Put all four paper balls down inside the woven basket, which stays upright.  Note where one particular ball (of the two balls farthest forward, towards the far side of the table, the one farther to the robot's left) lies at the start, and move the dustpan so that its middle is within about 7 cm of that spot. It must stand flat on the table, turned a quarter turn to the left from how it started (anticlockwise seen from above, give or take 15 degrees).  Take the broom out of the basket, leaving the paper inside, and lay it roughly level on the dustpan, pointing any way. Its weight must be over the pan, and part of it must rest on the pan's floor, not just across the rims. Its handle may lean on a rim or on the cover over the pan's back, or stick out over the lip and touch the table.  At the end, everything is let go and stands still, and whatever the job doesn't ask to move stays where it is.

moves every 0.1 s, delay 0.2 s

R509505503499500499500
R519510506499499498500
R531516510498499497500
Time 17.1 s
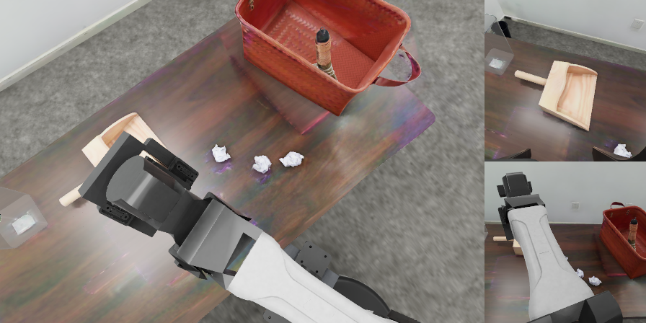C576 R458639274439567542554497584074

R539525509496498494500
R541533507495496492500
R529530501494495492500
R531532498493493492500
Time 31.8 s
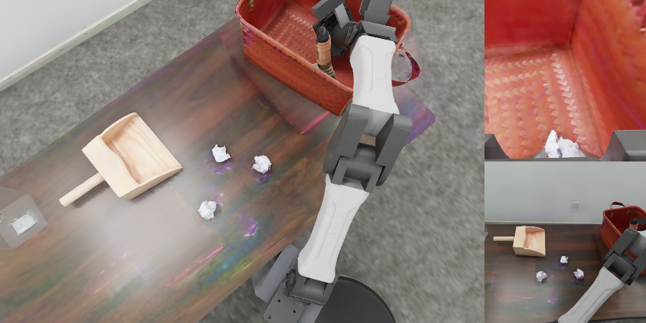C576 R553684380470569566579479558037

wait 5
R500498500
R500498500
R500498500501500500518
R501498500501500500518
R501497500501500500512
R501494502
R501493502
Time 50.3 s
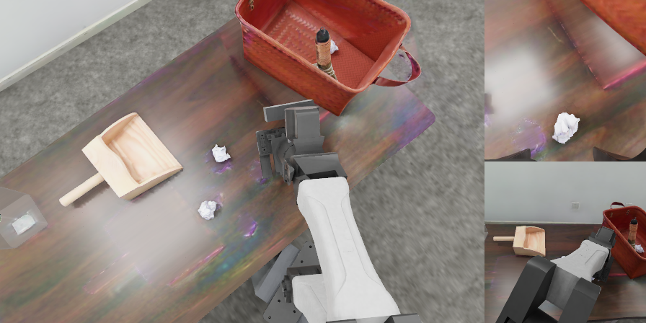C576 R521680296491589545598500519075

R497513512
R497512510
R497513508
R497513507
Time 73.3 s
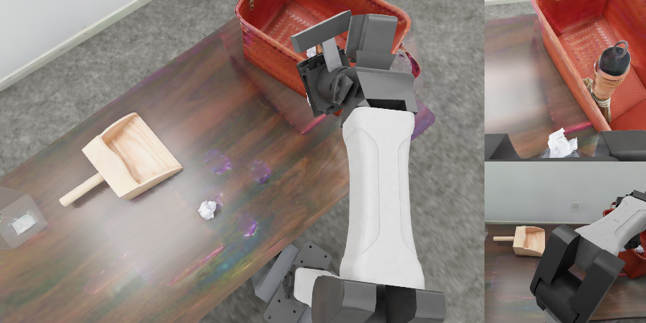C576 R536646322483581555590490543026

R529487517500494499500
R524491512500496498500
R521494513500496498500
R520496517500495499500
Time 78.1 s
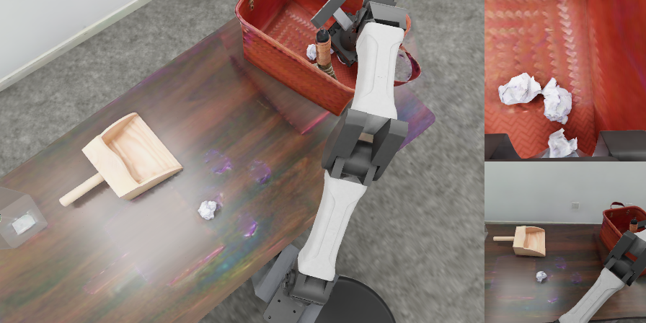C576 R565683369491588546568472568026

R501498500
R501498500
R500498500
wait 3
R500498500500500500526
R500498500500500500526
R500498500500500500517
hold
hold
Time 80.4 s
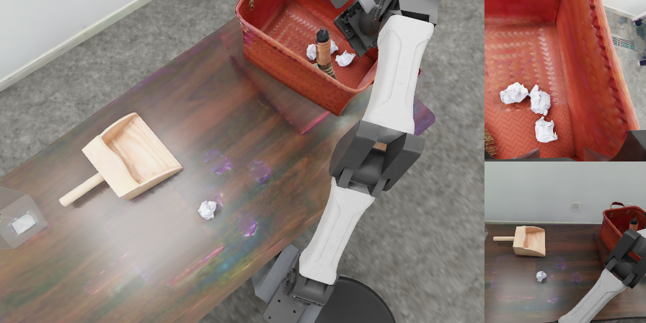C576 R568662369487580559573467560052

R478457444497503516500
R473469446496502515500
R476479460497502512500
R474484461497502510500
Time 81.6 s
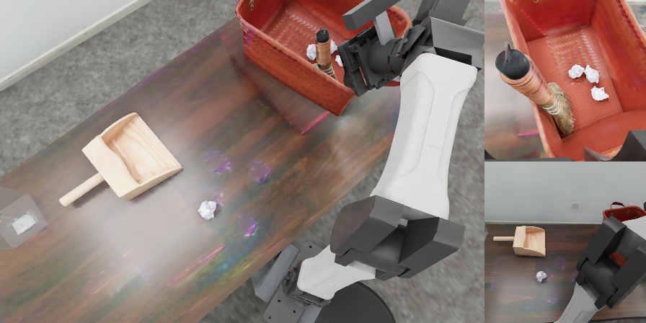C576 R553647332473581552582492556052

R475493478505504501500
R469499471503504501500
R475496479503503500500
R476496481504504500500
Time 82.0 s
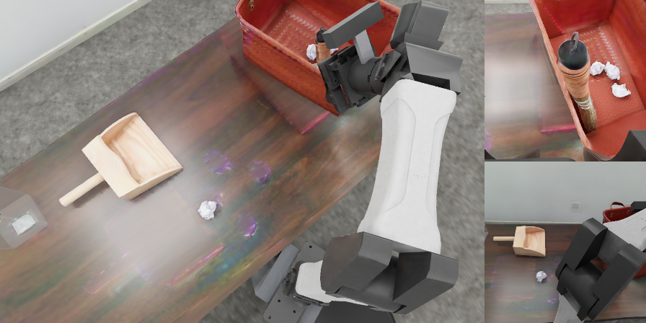C576 R544648324470581550582495557052

R477499479504505499500
R472504472502505499500
R477500478502505500500
R478500480503505500500
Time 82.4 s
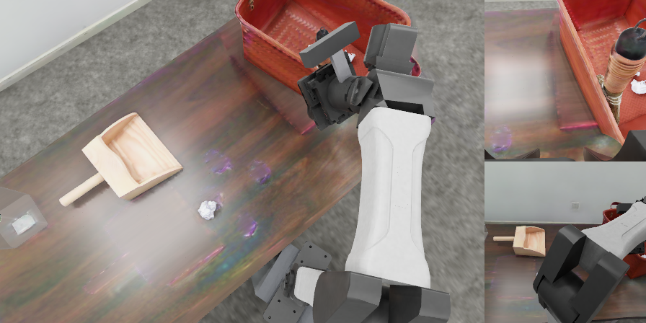C576 R535650316470582549582496557052

R478503479503506500500
R472508473502506500500
R478504479503505500500
R479504481503506500508
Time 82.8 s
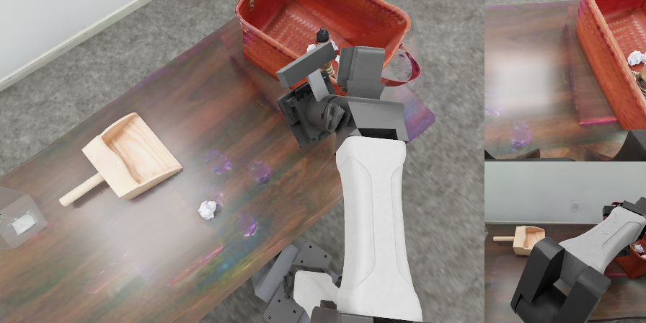C576 R526652308470583547582498557052

R479506481503507500508
R473510474502506500505
R478507479502506500500
R480507481503507501504
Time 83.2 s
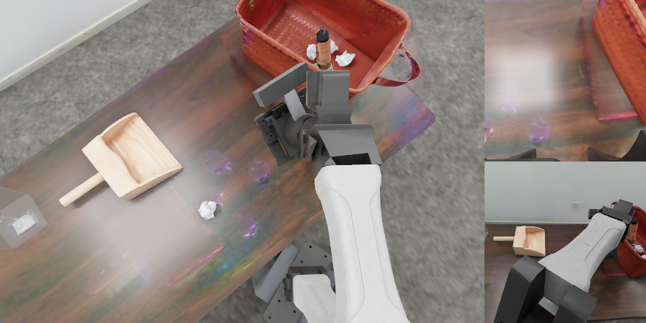C576 R518656301471584545583498556061

R479509481503508501505
R473512475502507501500
R479508480502507501500
R480508482503508501505
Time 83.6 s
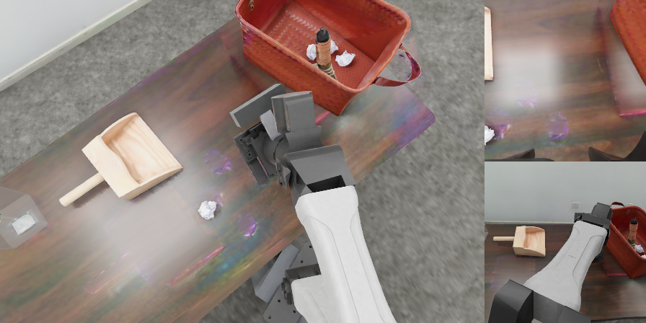C576 R509659293472586544583498556065

R479510481503509502505
R474514476502508502500
R480510481502507502500
R480509483502508502505
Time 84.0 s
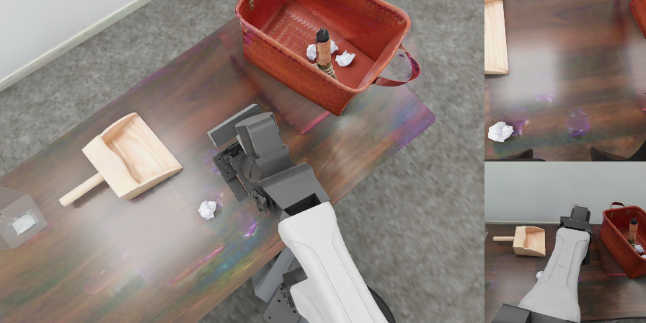C576 R501663285474587542583498556069

R478510483503509503505
R472514477502508503500
R480512482502508503500
R481510485502509504500
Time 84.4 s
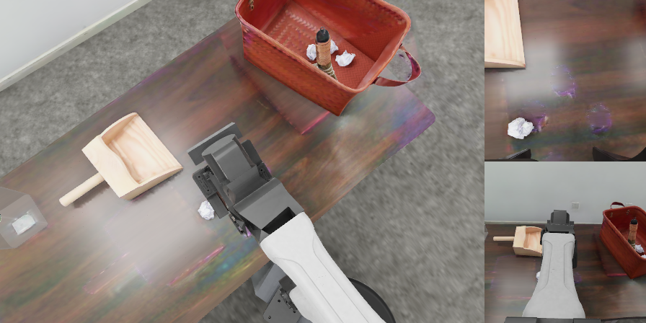C576 R493667278475588540583498556074

R481510487502509504500
R480513485501508503500
R482514485500507502500
R487513489500508502500
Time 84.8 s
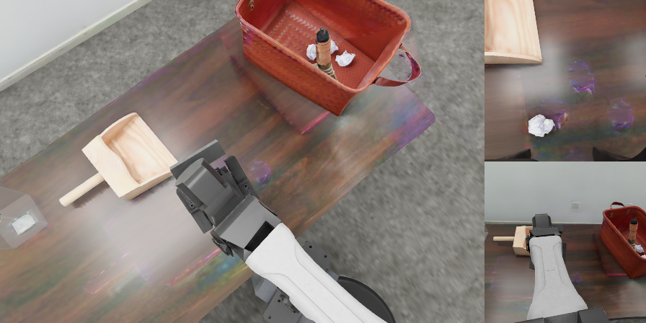C576 R486669271476588540584499554074

R493510494501507502500
R494509496502507503500
R494509496502506502500
R493509494501504502500
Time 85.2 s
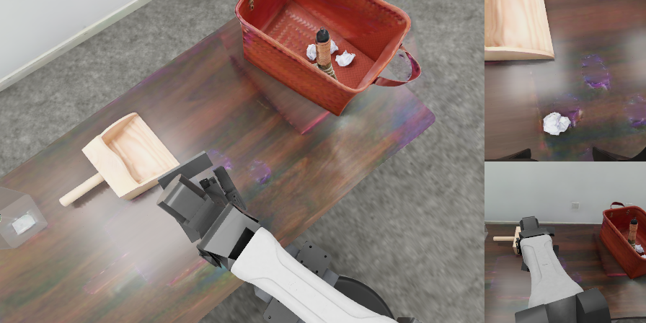C576 R481672267477589540585499552074

R493509494501504502500
R494508495501504502500
R494508495501504502500
R495508496501504502500
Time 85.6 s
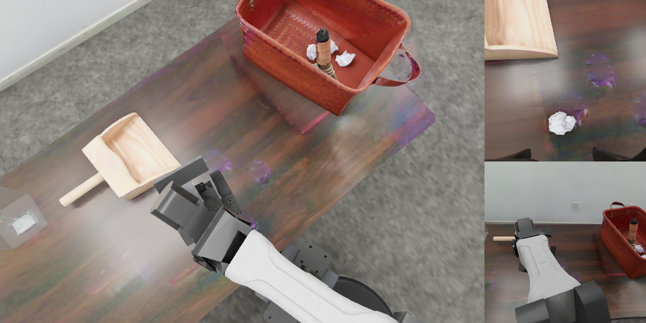C576 R479673265478589540586499551074

R496506498501504503500
R498505499501503503500
R499505500501503503500
R499505500501503502500
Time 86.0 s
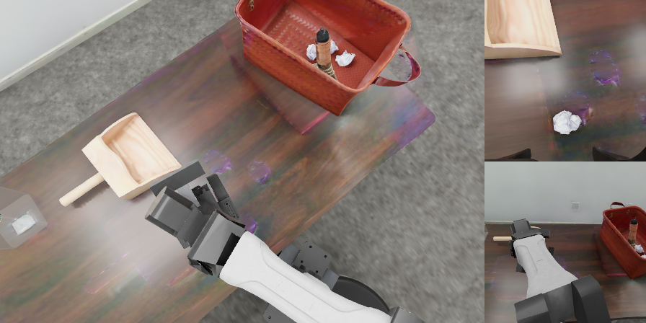C576 R478674264478589540586499550074

R500505499501503502500
R500505500501503502500
R500504499
hold
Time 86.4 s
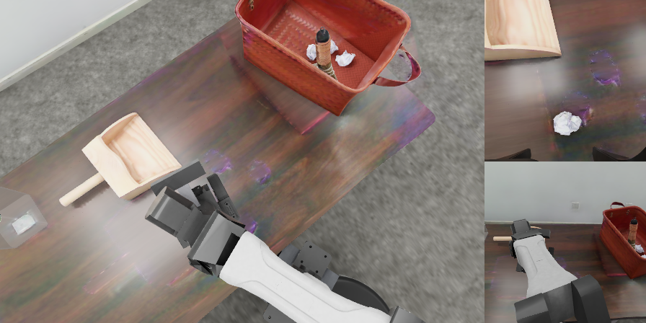C576 R478674264478589540587499549074

R498498501
R499497501
R500497500
R501498500
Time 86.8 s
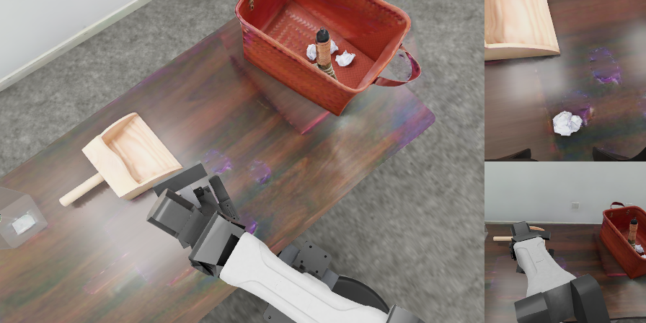C576 R478676264478589541588500548074

hold
hold
hold
hold
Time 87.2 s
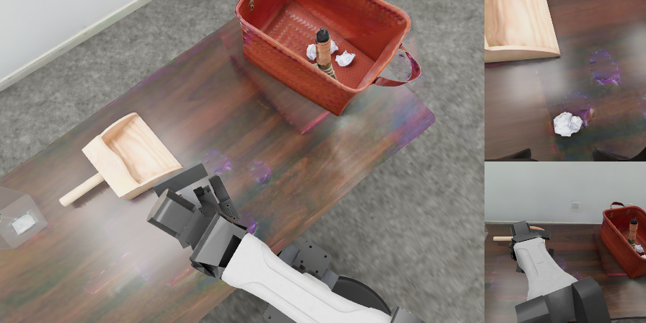C576 R477675264477588542588500548074

R499509503
R497517506
R495524508
R494525509
R493523510
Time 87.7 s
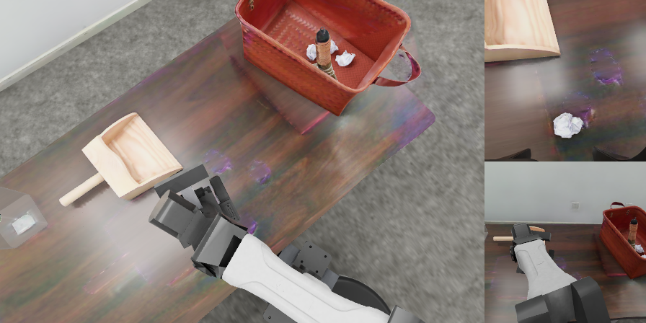C576 R477677264477588542588501548074

R494518510
R494515509
R495514508
R497514506
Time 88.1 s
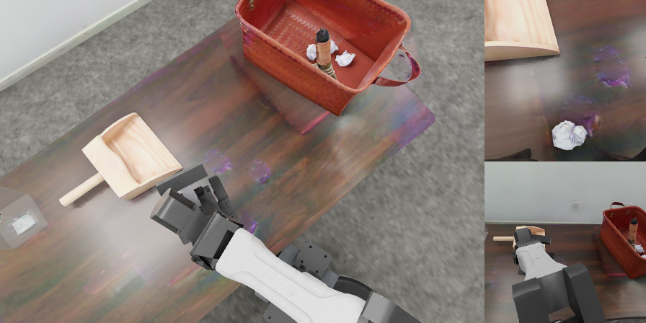C576 R476683266477588542588500547074

R498514505
R498514505
R498514505498498499500
R499512503498498499500
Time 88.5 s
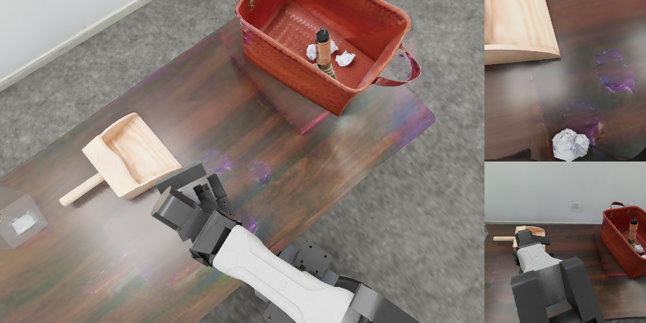C576 R475686268477587543588501547074

R500509501498498498500
R500507500498498498500
R500507500498498498500
R500507500498498498500
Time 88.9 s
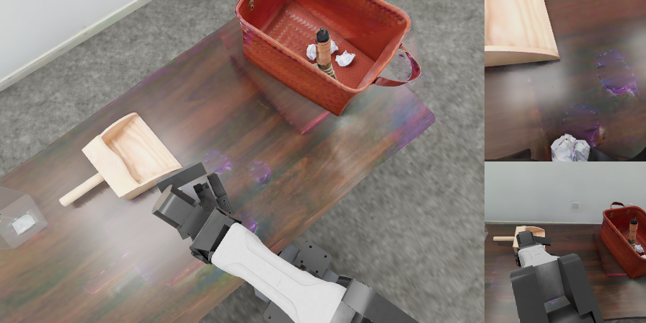C576 R475687269477587544589501546074

R500507500497498498500
R501505499498498498500
R500502499
hold
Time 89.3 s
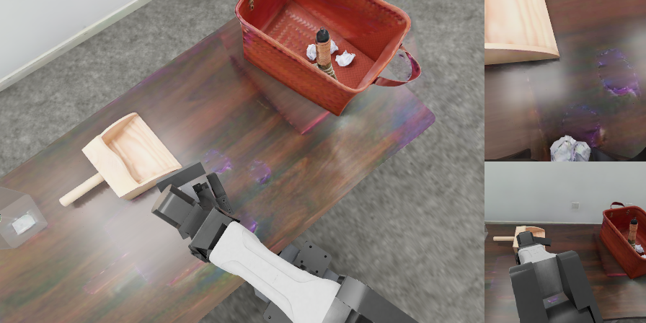C576 R475689269478588543588499547074

hold
hold
hold
hold
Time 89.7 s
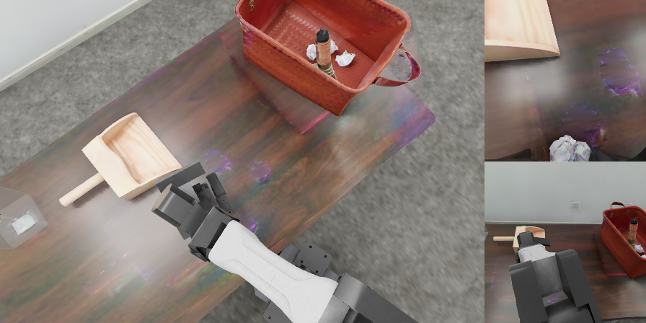C576 R475689269478588542588499548074

hold
R499499501500500501495
R499499501500500501495
R499499501500500500490
R499499501500500500490
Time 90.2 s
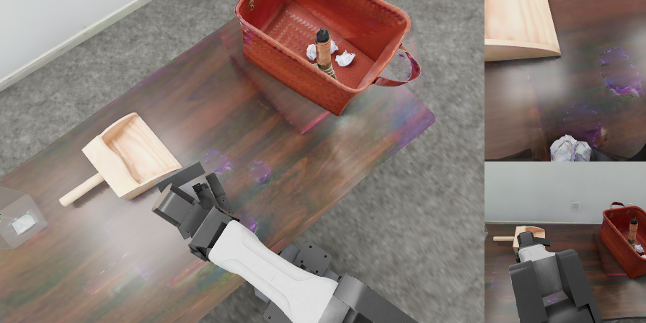C576 R475689269477588541588500548069

R499499501500500500495
R499499501500500500490
R499499501500500500490
R499499501500500500490
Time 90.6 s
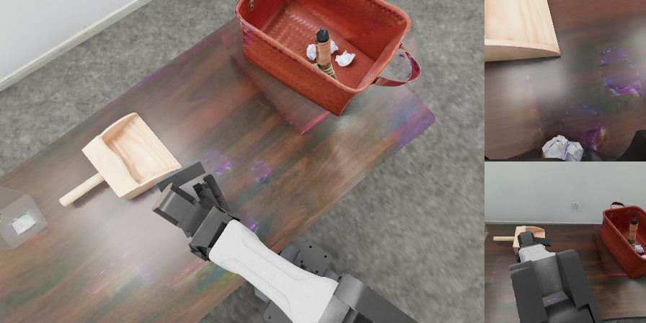C576 R475689269477588541588500548055

R499499501500500500490
R499499501500500501490
R499499501500500501490
R499499501500500500495
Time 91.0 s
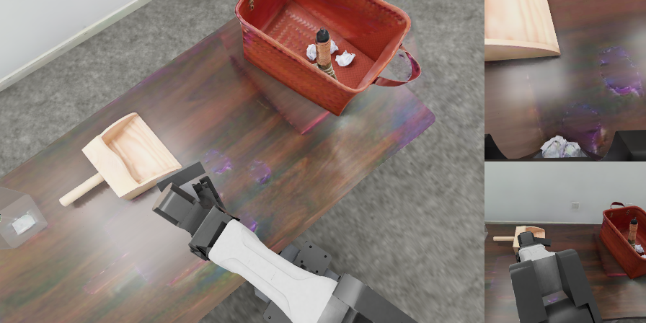C576 R475690269477588541588500548040

R499499500501500500495
R502489501501500501495
R507481500501501501505
R521466508501503501500
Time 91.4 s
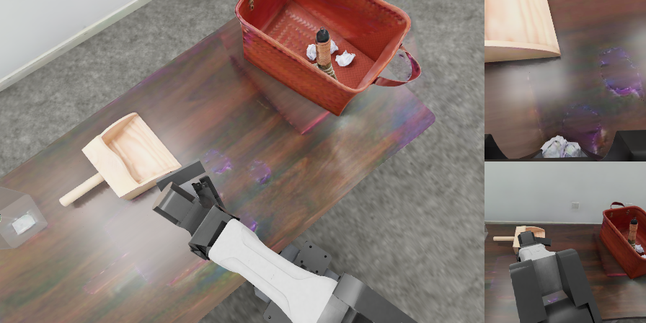C576 R475689269477588541588500548039

R535455515501505502500
R549454522501507502500
R556460522500506501500
R552472514497504499500
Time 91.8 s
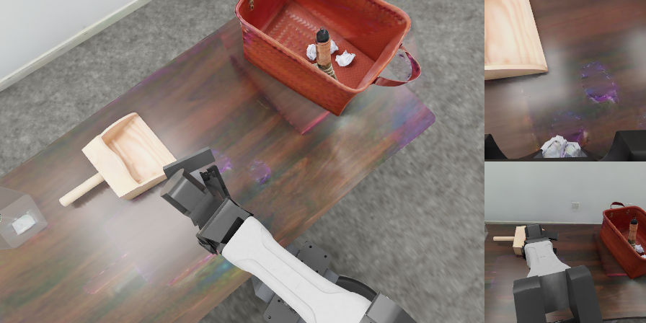C576 R479679275475585546590503543039

R544480509496501498500
R537482505496499499500
R525488499496498500500
R524486501497499501500
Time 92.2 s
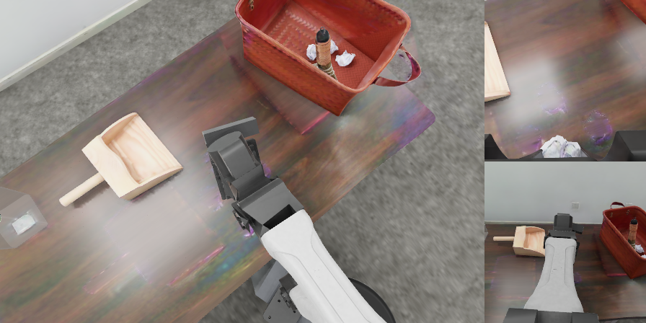C576 R495668286479583551595504532039

R525484504498500501500
R531480510499502502500
R524485506
R521489505497500501500
